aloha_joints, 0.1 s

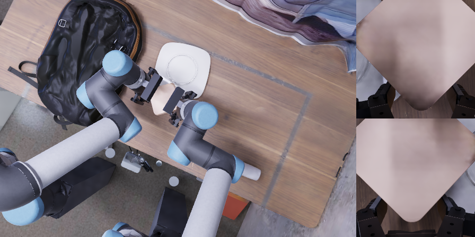R joints -185 -75 118 -134 -71 -87, 513 -74 85, 4 33 -94, 99 -13 0, 58. L joints -208 -70 112 -140 -108 67, 526 35 85, -4 -33 -94, -99 11 0, 58. Camera 419 -118 1252, 5 2 -100, 40 -92 0
[-3.633, -1.215, 1.957, -2.440, -1.884, 1.174, 0.68, -3.222, -1.315, 2.068, -2.341, -1.234, -1.515, 0.68]

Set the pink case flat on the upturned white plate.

[-3.621, -1.176, 1.895, -2.417, -1.898, 1.193, 0.68, -3.215, -1.273, 2.006, -2.323, -1.221, -1.513, 0.68]
